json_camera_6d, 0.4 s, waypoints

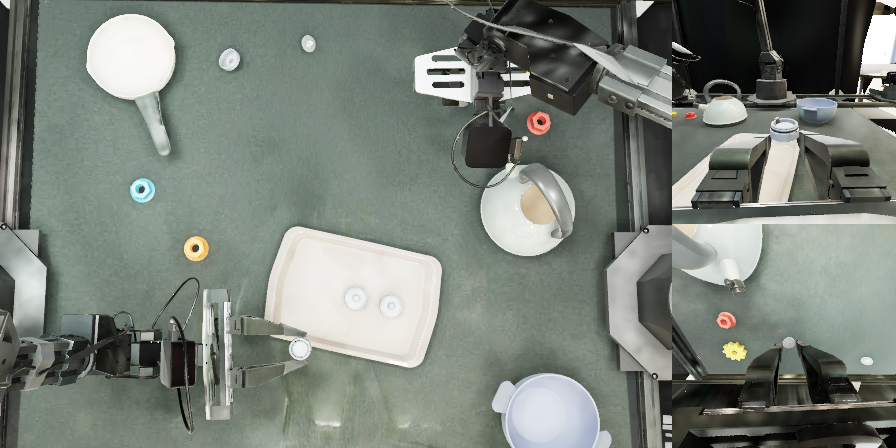R 166 -166 815, -1 12 99, -100 1 -1, 18. L -46 147 748, 100 -1 -5, 0 99 -11, 24. Camera 856, 3 -11 -99
{"right": {"position": [0.166, -0.166, 0.815], "rotation": [0.009, 0.993, -0.117, -1.000, 0.008, -0.007], "gripper": 0.018}, "left": {"position": [-0.046, 0.147, 0.748], "rotation": [-0.055, -0.113, -0.992, 0.004, 0.994, -0.113], "gripper": 0.024}}

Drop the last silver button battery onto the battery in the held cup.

{"right": {"position": [0.084, -0.047, 0.751], "rotation": [0.001, 0.994, -0.107, -1.000, -0.001, -0.019], "gripper": 0.000}, "left": {"position": [-0.046, 0.147, 0.748], "rotation": [-0.056, -0.112, -0.992, 0.005, 0.994, -0.113], "gripper": 0.015}}
